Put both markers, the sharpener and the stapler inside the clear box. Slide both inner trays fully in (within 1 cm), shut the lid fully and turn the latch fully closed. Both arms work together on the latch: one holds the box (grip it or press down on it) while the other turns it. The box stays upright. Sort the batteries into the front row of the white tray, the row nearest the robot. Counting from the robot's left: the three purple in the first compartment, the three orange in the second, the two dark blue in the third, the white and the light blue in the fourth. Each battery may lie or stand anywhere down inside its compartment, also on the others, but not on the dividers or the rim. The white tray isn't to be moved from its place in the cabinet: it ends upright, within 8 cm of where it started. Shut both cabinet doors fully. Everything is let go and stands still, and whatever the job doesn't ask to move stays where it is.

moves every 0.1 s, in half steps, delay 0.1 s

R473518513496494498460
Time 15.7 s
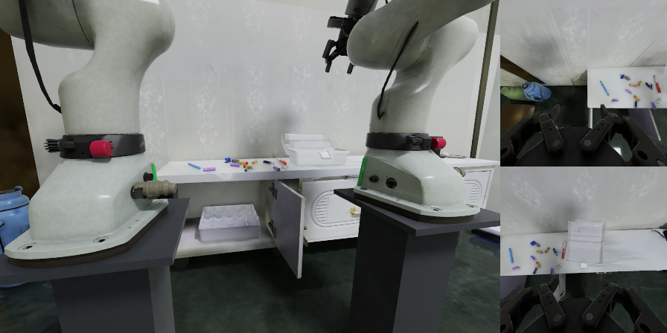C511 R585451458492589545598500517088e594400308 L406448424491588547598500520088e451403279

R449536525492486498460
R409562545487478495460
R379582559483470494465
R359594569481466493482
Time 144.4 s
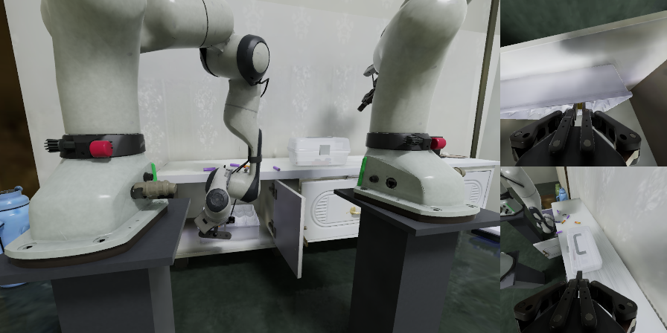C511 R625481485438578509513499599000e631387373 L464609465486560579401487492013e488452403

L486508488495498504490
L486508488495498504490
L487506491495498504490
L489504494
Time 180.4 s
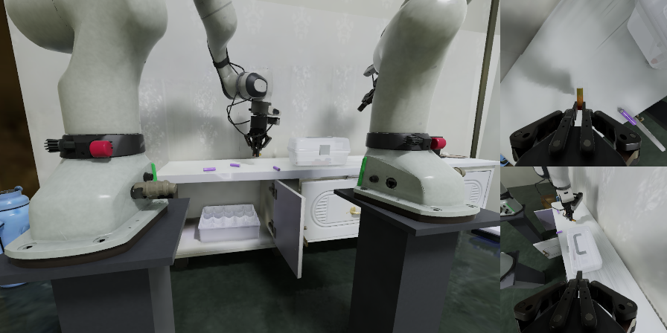C511 R625481485439578509513499599000e631387373 L508531471487599503581512443013e457396392

L461468309501564541490
L455482326501564541490
L455490339501562541490
L451500360503560542490
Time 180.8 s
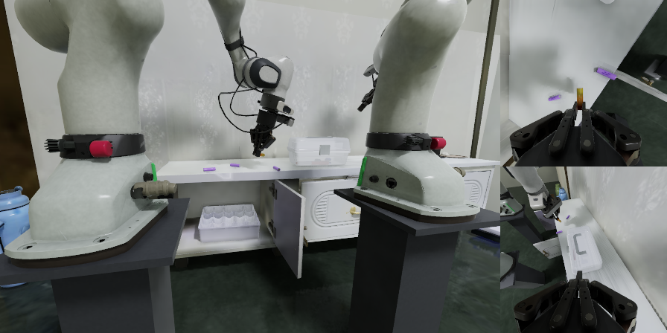C511 R625481485439578509513499599000e631387373 L506529446470595512553527420013e459387379

L449506372503560542490
L446518391505558543490
L444526404505558543490
L438542423507558544490
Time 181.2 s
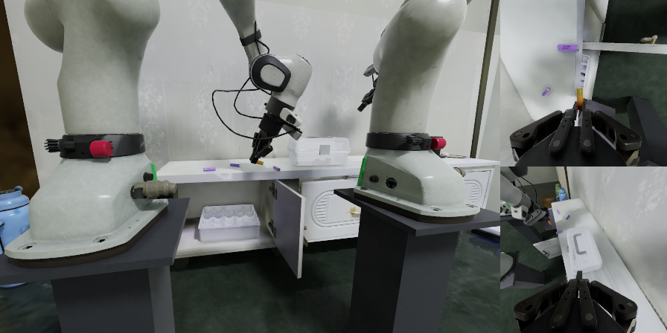C511 R625481485439578509513499599000e631387373 L501533430456586526518537409013e463386374

L434560437506558546490
L427588453506558546490
L424610465504558545490
L417632486503556547490
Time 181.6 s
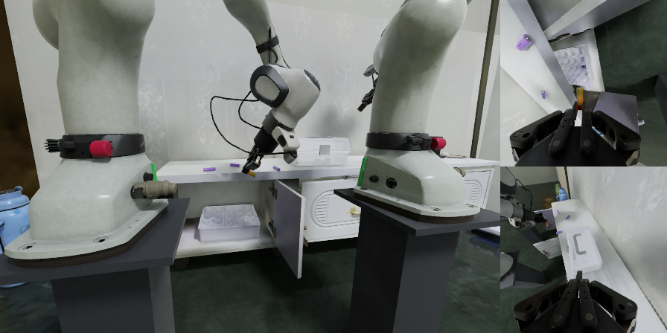C511 R625481485439578509513499599000e631387373 L493543423450573547480543412013e471391376

L411642502503556547490
L409644523503556547490
L414642541503556547490
L422628563501556546490e580640550
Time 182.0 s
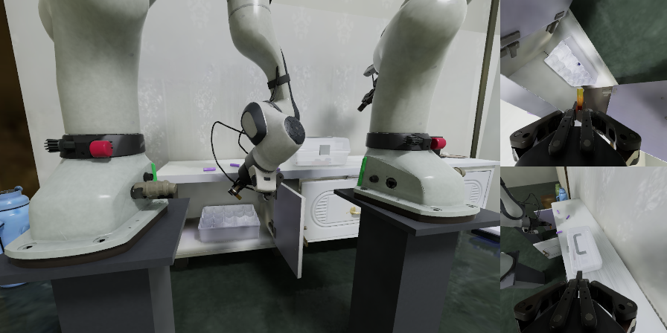C511 R625481485439578509513499599000e631387373 L480563426453560565445537425013e483407386

L427614580499558545490e565634540
L433594598500558543490
L435574608499560545490
L445562620498560546490
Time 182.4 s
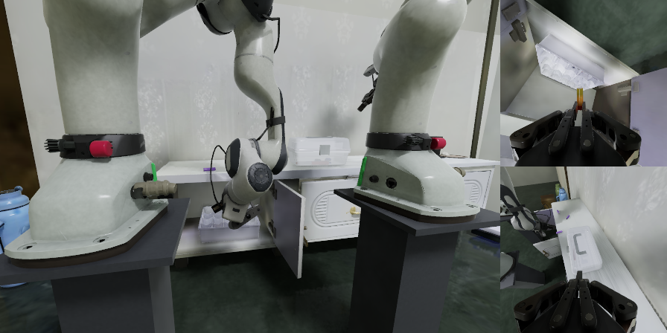C511 R625481485439578509513499599000e631387373 L470580441465550579418525448013e491426393

L452556628498558548490
L462568618495552545490
L471582604493546539490
L480596557485532528490
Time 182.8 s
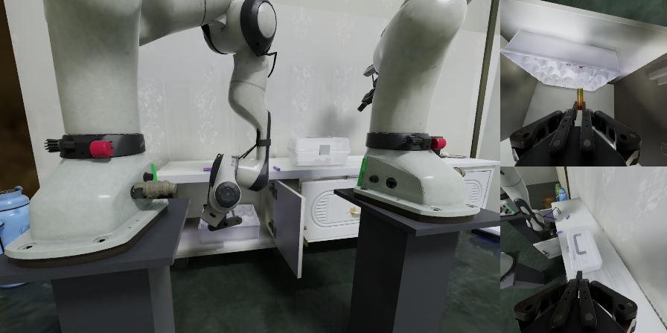C511 R625481485439578509513499599000e631387373 L465588462480544588404507474013e492439398

L484606519477518518490
L486596493474508511490
L489578483472502506490
L487556482475500505490
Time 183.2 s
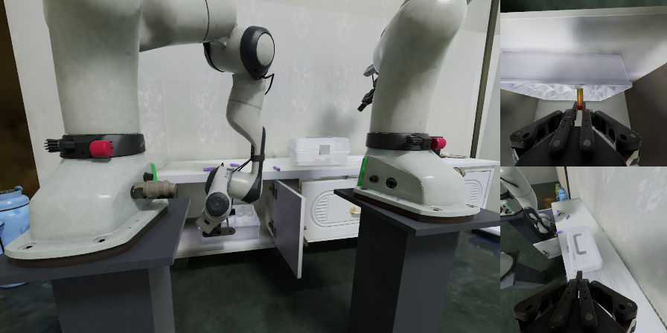C511 R625481485439578509513499599000e631387373 L465602465486551585401501483013e491450400

L484542483478498504490
L481526484484498505490
L481516484488498505490
L481510484492498507490
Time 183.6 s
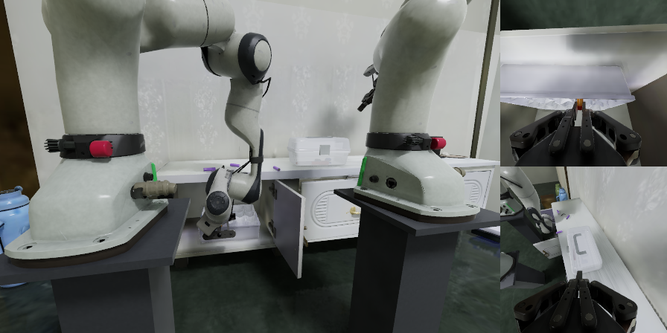C511 R625481485439578509513499599000e631387373 L465606465486557581401501483013e490451402

L484510483492498507490
L484508483492498507490
L484508483493498505490
L484506487495498504490
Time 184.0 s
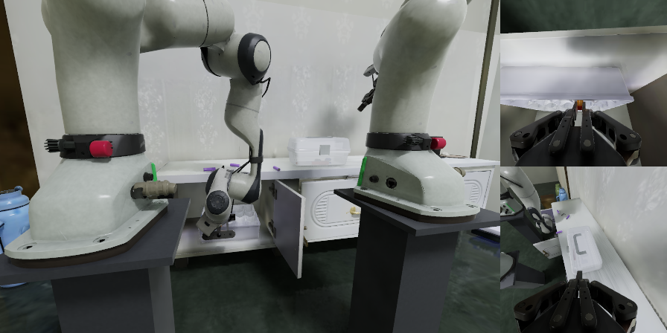C511 R625481485439578509513499599000e631387373 L465607464486558580401499483013e489452402

L487502491
L490500493
L496498495
L500496496
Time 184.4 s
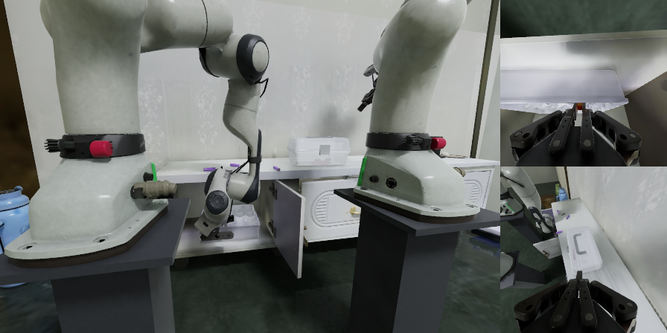C511 R625481485439578509513499599000e631387373 L463608463484559579402498482013e488452403

L502496496
L499494497e496494503
L499494497e496494503
L498494499
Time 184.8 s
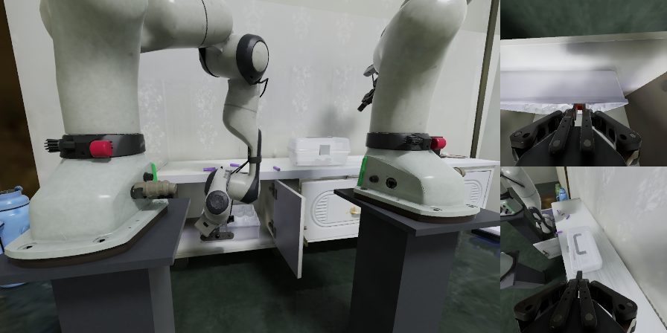C511 R625481485439578509513499599000e631387373 L463608463484559579402498482013e488452403

L498494499
L499492502
L499492502
L501492503
L501492503
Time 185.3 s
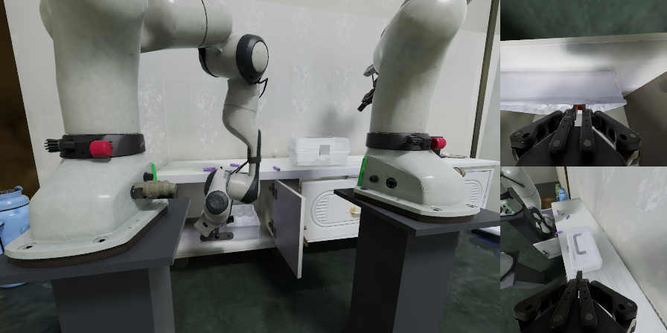C511 R625481485439578509513499599000e631387373 L463608463484559579402497482013e488452404

L502494501
L502494501
L502496501
hold
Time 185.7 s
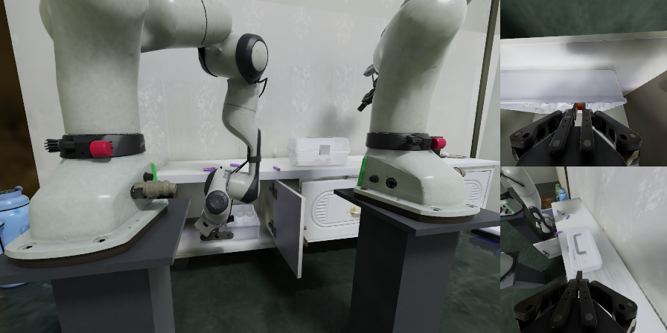C511 R625481485439578509513499599000e631387373 L463607463484559580402498482013e487451404

hold
hold
hold
hold
L500502500500500500514
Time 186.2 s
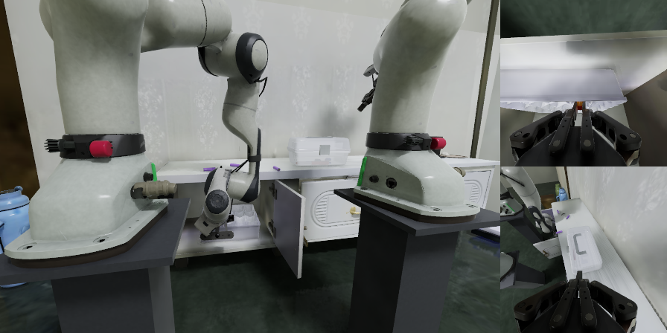C511 R625481485439578509513499599000e631387373 L463607463484559580402498482013e487451404

L500502500500500500507
L500500500500500500507
hold
L510470485497498501500
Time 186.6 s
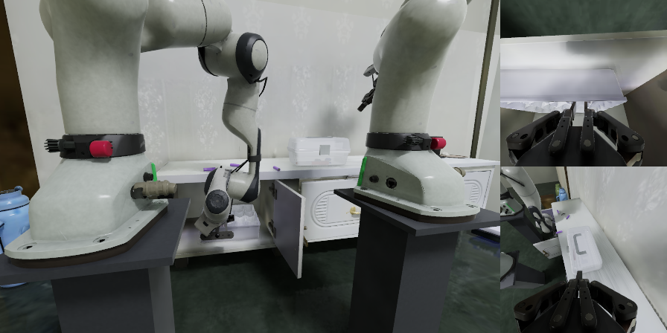C511 R625481485439578509513499599000e631387373 L463607463484559580402498482020e487450404

L519440472
L550410443493494505500
L574388419490490511500
L602382399485488512500
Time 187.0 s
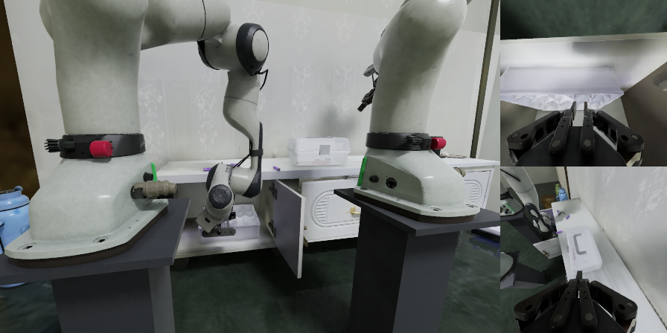C511 R625481485439578509513499599000e631387373 L467600458481560578402494480020e489441401

L620382391481488510500
L622382394478488509500
L617382405474488507500
L608372430470488502500
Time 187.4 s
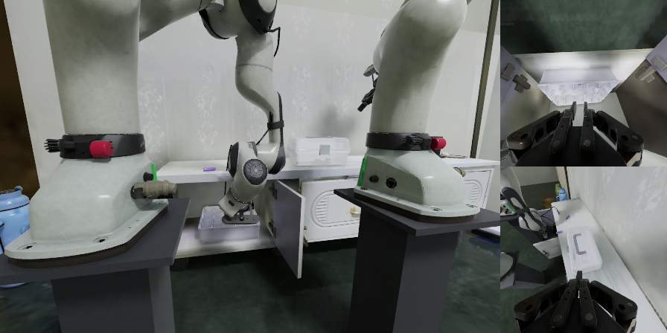C511 R625481485439578509513499599000e631387373 L487583442472566570404486475020e490422391

L603362449467488499500
L594354470463490492500
L591348482461492489500
L586352486461492484500
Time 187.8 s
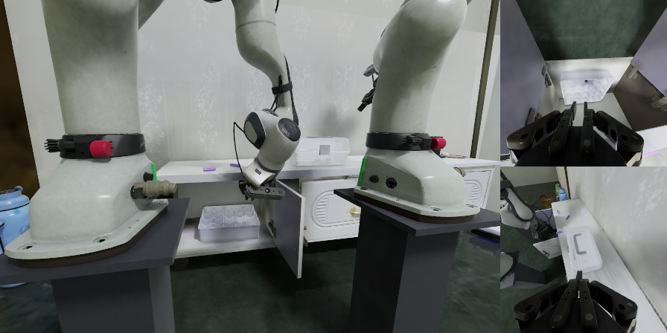C511 R625481485439578509513499599000e631387373 L502563435469577555406480474020e483403382

L583356487460492482500
L584370489460492477500
L586382495461494475500
L579402516461494471500
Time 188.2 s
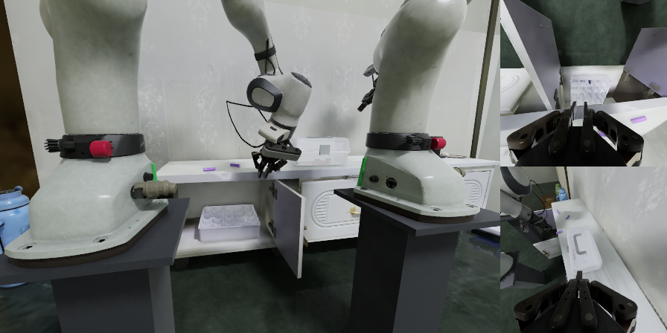C511 R625481485439578509513499599000e631387373 L514542434473589536405481474020e469389376

L575418539462494469500
L566438577462494465500
L562452606463492463500
L557476617466492465500
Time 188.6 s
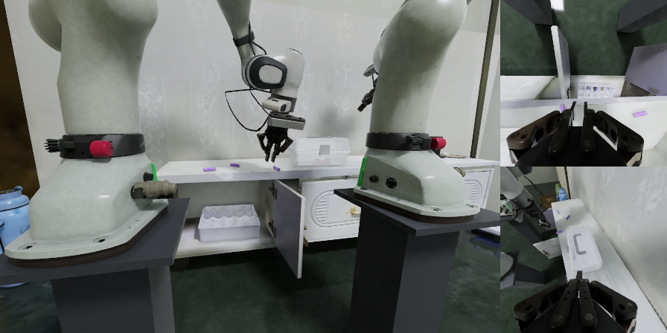C511 R625481485438578509513499599000e631387373 L519529440485598515404489476020e460385375

L553498615471492469500
L551528589476492476500
L555548564481494484500
L553546541486494488500
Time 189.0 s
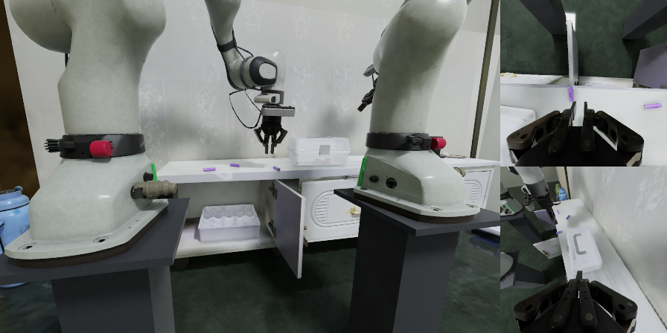C511 R625481485438578509513499599000e631387373 L520528453495600504403496475020e457388382

L552532527491494491500
L545516521495494493500
L539506520497496494500
L533502519497494494500
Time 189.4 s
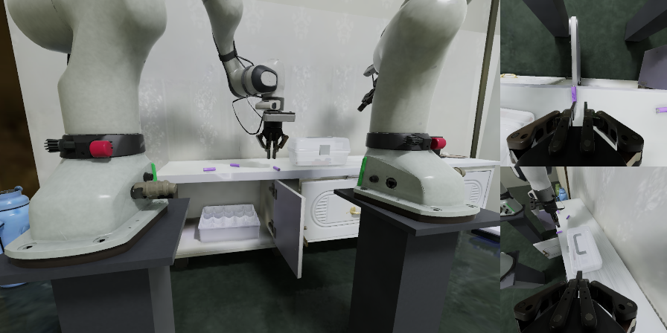C511 R625481485438578509513499599000e631387373 L522532454497600501403497475020e457392387

L531502518497494494500
L527504518498496495500
L521506515
L515506510
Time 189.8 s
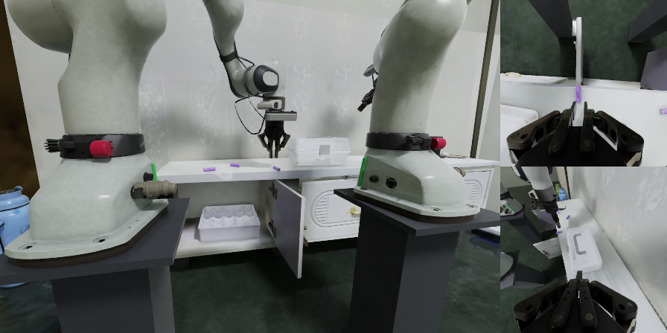C511 R625481485438578509513499599000e631387373 L525532455499600500404499473020e458393388

L509504505
hold
L499496497
L496494498
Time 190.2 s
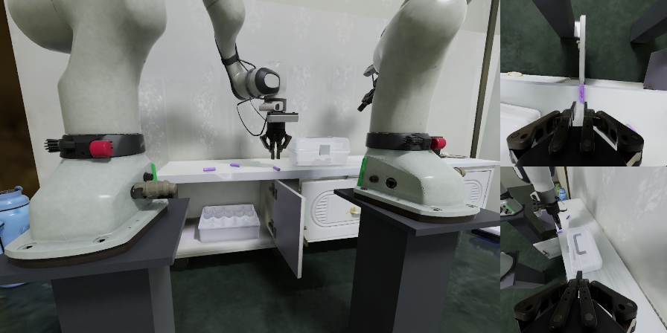C511 R625481485438578509513499599000e631387373 L527533456500600499404500473020e458394390

L495494497
L494494499
L494494499
L494494499
L494494499
L494494499
L494496499
L495496497
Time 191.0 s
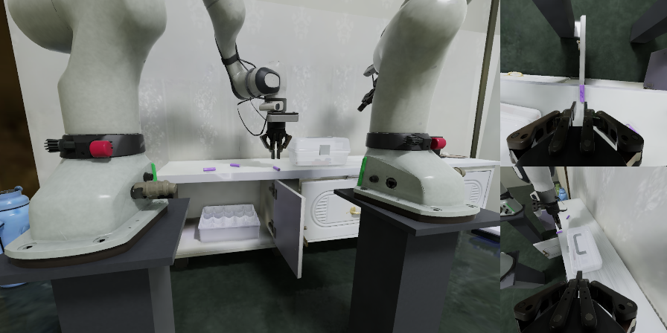C511 R625481485438578509513499599000e631387373 L526532457500600500404500473020e459394390

L496498495
L498500495
L498502495
L497502496
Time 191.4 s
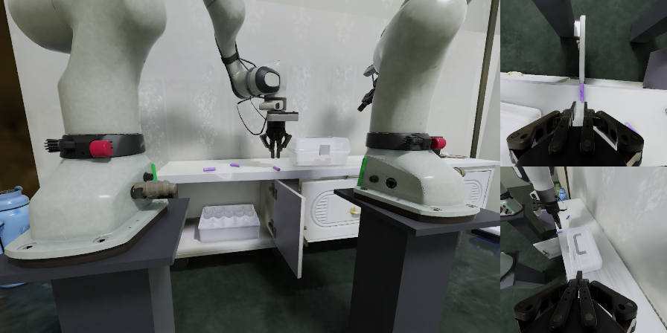C511 R625481485438578509513499599000e631387373 L526532456499600500404499473020e458394389

hold
hold
hold
hold
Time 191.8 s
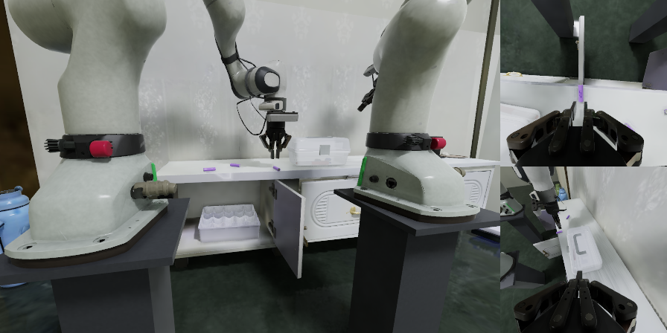C511 R625481485438578509513499599000e631387373 L526532456499600500404499473020e459394389

hold
L502524501500500500510
L502546501500500500510
L504558502500500500509
L508566506
L511562510
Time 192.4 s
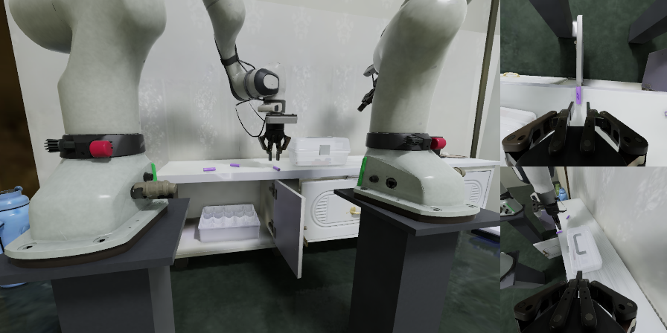C511 R625481485438578509513499599000e631387373 L525536455499600499404498473030e459395390

L511556513
L511542514
L511530517
L513522518
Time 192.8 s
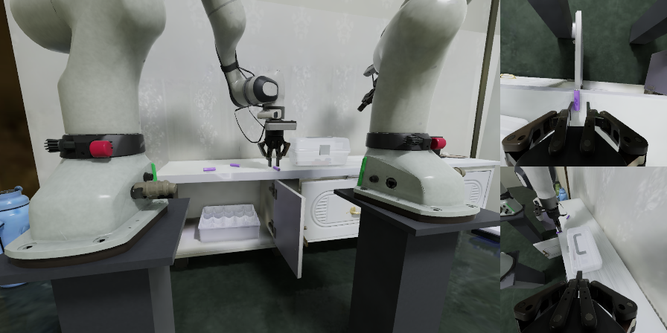C511 R625481485438578509513499599000e631387373 L524541454499600498404499473030e460397392

L512518520
L512518520
L512518520
L511518517
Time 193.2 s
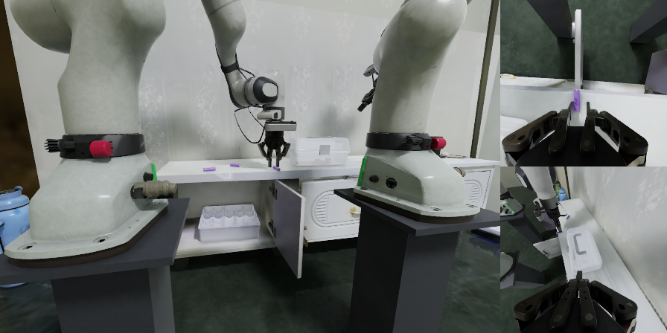C511 R625481485438578509513499599000e631387373 L525541454499600499404499473030e460398393

L511514513
L509510509
L504504505
hold
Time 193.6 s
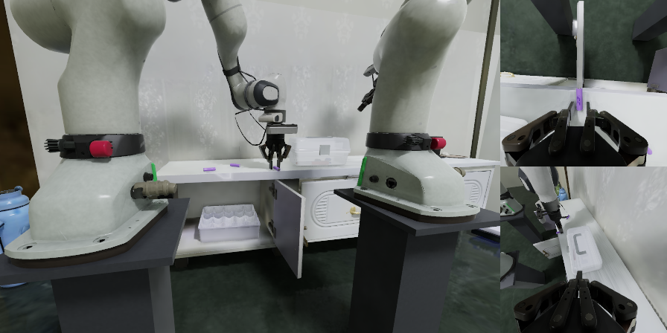C511 R625481485438578509513499599000e631387373 L526544456499600500404499473030e461399395

L499494497
L497496496
L497496496
L497496496
L497496496
L497496496
L497496496
L497496496
L497496496500500500470
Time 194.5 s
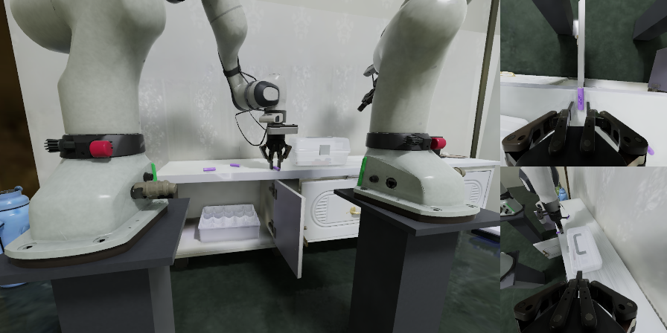C511 R625481485438578509513499599000e631387373 L526544457499600500404499473030e461400395

L497496496500500500470
L497494496500500500472
L495494497500500500486
L492462489503500504486
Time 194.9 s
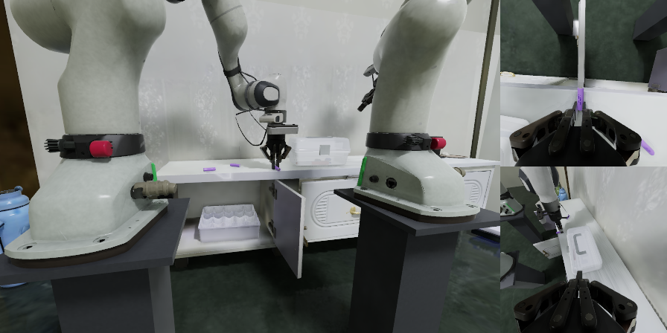C511 R625481485438578509513499599000e631387373 L527543456499600500404499473013e461399394

L488428480505502507486
L466428440519506521490
L444438404531510536490
L426482381541512543490
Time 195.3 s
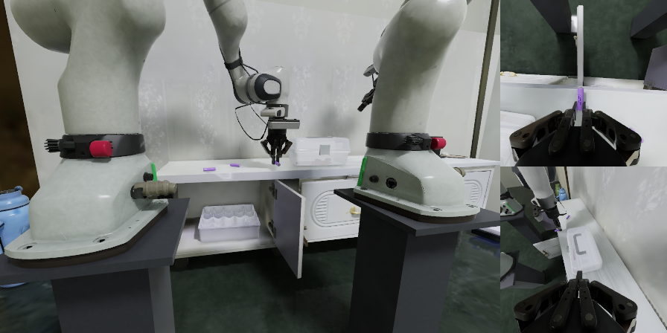C511 R625481485438578509513499599000e631387373 L524536453492599508403494475013e462394388

L418518376541514546490
L409550401541514539490
L403572430539514534490
L396590462537514528490
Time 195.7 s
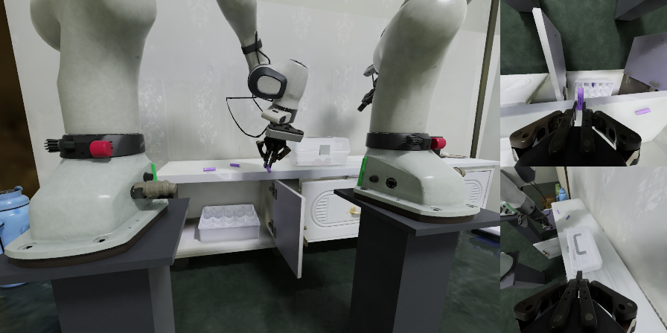C511 R625481485438578509513499599000e631387373 L512541436472590533405478479013e467389378

L391604480535514525490
L390626490532514521490
L390642495533512519490
L385650504531512518490
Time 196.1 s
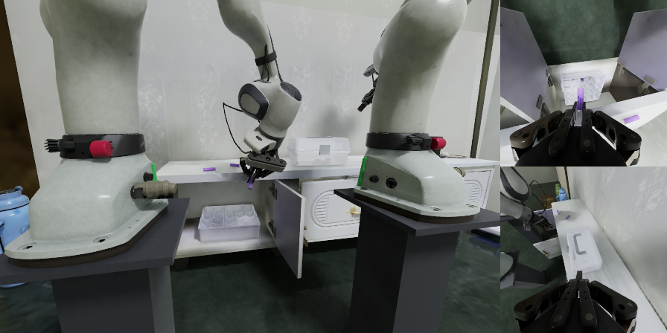C511 R625481485438578509513499599000e631387373 L495555433467578552406473481013e475395379

L383650509532512517490
L374638527532514512490
L371628546534514508490
L365608570534514504490
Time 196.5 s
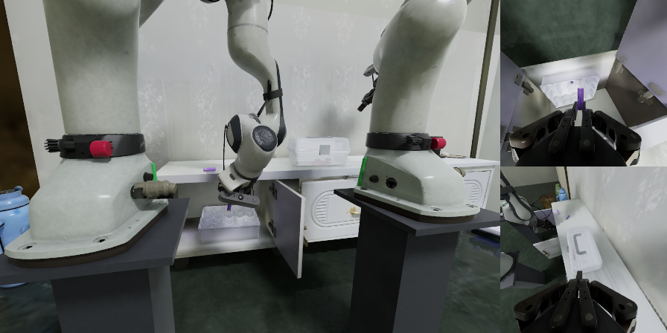C511 R625481485438578509513499599000e631387373 L476574434468566568406472482013e486412387

L361592586535514502490
L372578609535516498490
L385568627534516495490
L417580630529514492490
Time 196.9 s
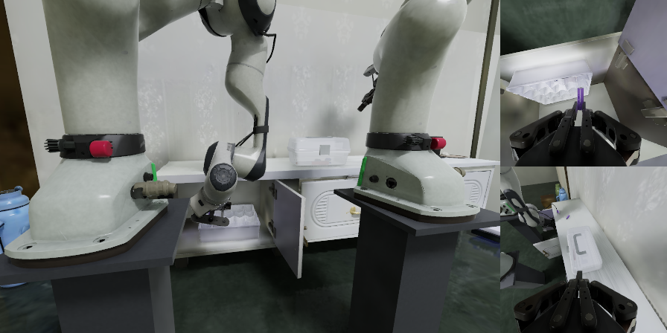C511 R625481485438578509513499599000e631387373 L456584448476553581403478485013e491430395

L441596627522512493490
L467610586505508494490
L481618549493506496490
L487606516483504498490
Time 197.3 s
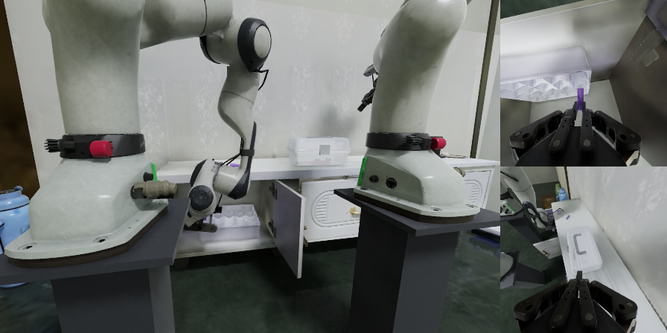C511 R625481485438578509513499599000e631387373 L451595463483548586402485489013e489445402

L492592498479502501490
L493570492479502501490
L491558491481502502490
L488542494487500503490
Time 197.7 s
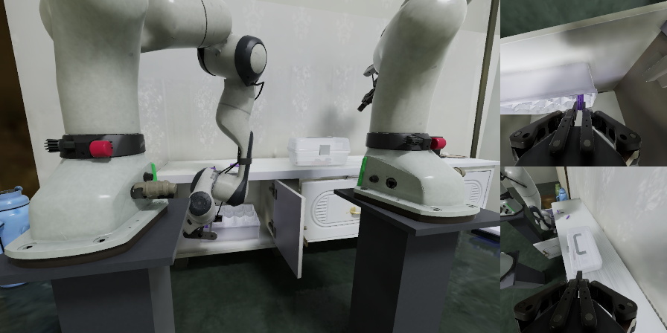C511 R625481485438578509513499599000e631387373 L452605462485556581401487491013e486451405

L484530496494500503490
L483526498495500504490
L484524496495500504490
L484524496495500504490
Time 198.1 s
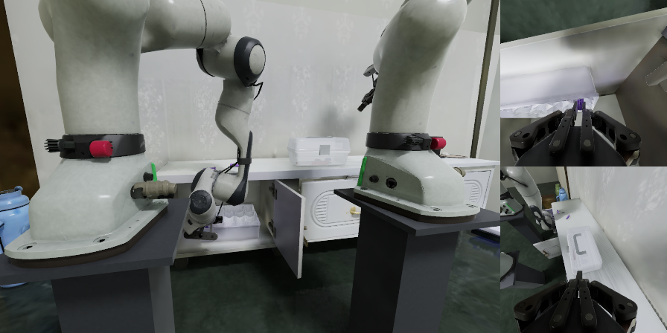C511 R625481485438578509513499599000e631387373 L452606462485558580401487491013e485452405

L484524496495500504490
L486520497
L488514501
L492506503
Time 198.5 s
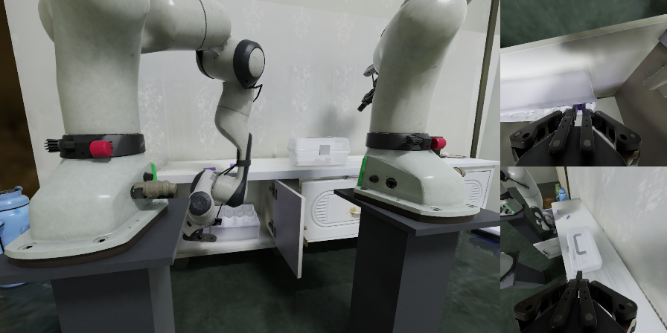C511 R625481485438578509513499599000e631387373 L450609461484559579401486491013e485454406

L496500503
L501496503
L502496501
L503496499
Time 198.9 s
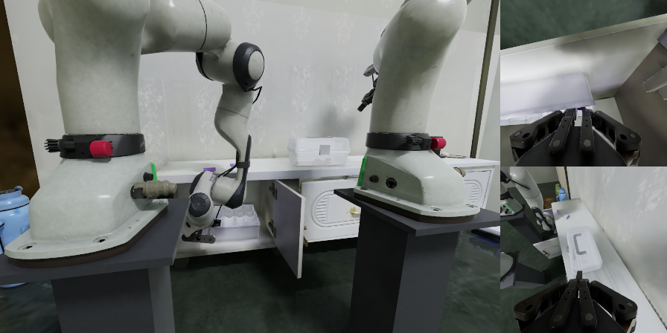C511 R625481485438578509513499599000e631387373 L449610462484559579402485491013e485455406

L501496498
L501496498
L501496498
L501496498
L501496498
L501496498
L501494498500500500514
L501494498500500500507
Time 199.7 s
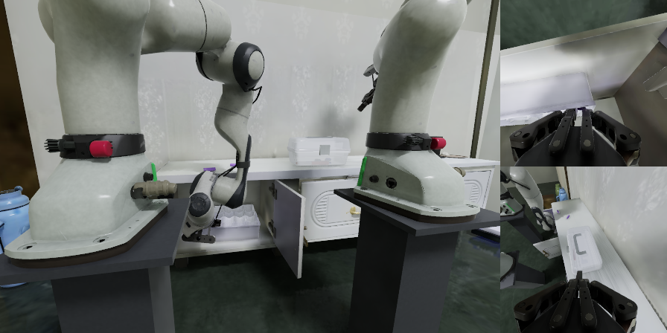C511 R625481485438578509513499599000e631387373 L449610462484559579402485491013e485455406

L501494498500500500507
L501494498
L509466487500496500500
L518436473500492500500e523436478
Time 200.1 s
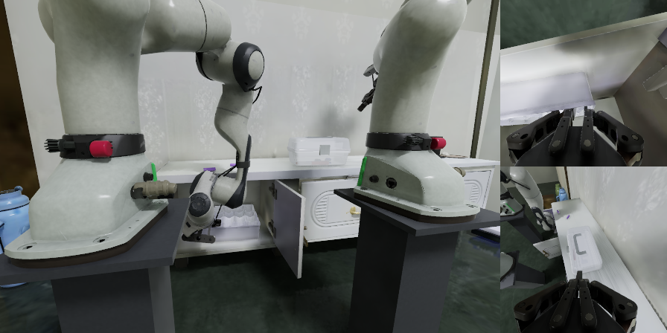C511 R625481485438578509513499599000e631387373 L449610462484559579402485491020e486452405

L544406446501478498500e533398463
L568384420502466496500
L593378399500456496500
L603378391500452496500
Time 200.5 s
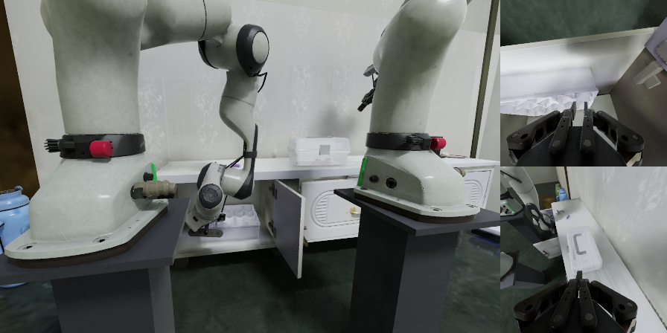C511 R625481485438578509513499599000e631387373 L457598453474559576404486477020e489441400

L598374393497450494500
L590374400494450490500
L575366412487452486500
L565358423482452486500
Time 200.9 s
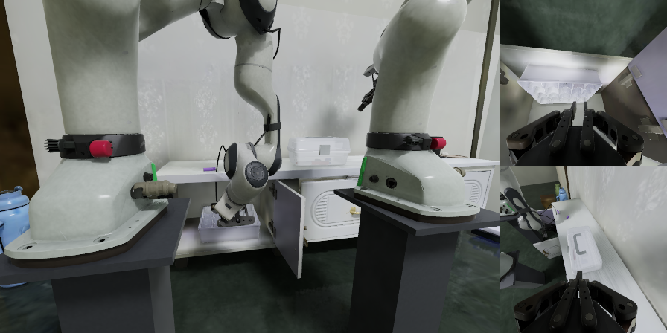C511 R625481485438578509513499599000e631387373 L475582437459563566411490455020e490421391

L554344438475454483500
L550336447469458477500
L540332467466460474500
L531332480464460470500
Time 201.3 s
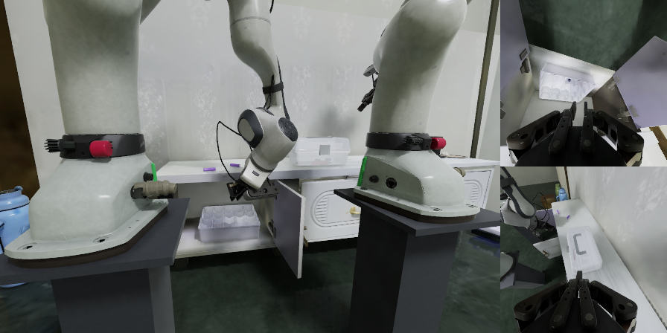C511 R625481485438578509513499599000e631387373 L487561429454576546422490439020e478400382

L520342508466460465500
L516352531470462462500
L498378569474462459500
L485400598476464456500
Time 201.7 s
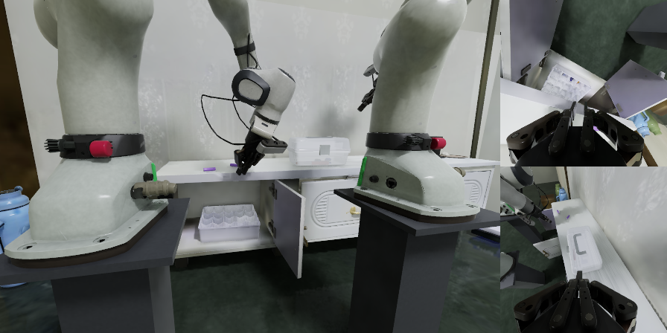C511 R625481485438578509513499599000e631387373 L491537433463590523433491426020e460384373

L469432626476468454500
L459456645478470455500
L459482650481474459500
L465500646483478464500
